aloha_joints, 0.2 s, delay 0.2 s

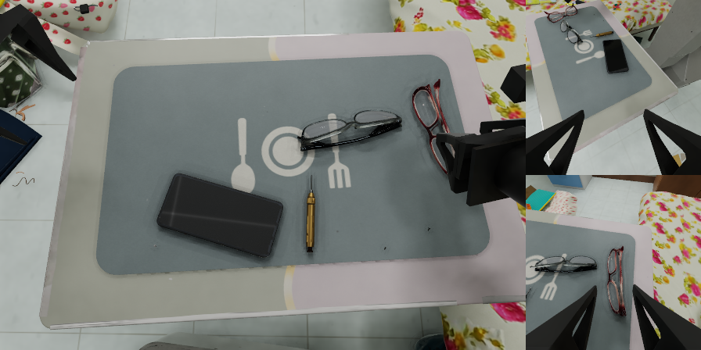R joints -14 -60 49 112 -69 -26 -26, 524 -219 67, 66 25 -71, 34 -94 -1, 54. L joints 31 60 -49 -90 19 -5 81, 482 270 117, -27 -65 -71, -94 33 5, 89. Camera 320 -7 494, 28 5 -96, 13 -99 -2
[0.547, 1.047, -0.859, -1.565, 0.323, -0.090, 1.407, 0.99, -0.252, -1.052, 0.859, 1.958, -1.206, -0.457, -0.461, 0.60]

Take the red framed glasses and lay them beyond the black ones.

[0.547, 1.046, -0.862, -1.568, 0.320, -0.086, 1.409, 1.00, -0.235, -1.181, 0.746, 2.041, -1.299, -0.505, -0.429, 1.00]
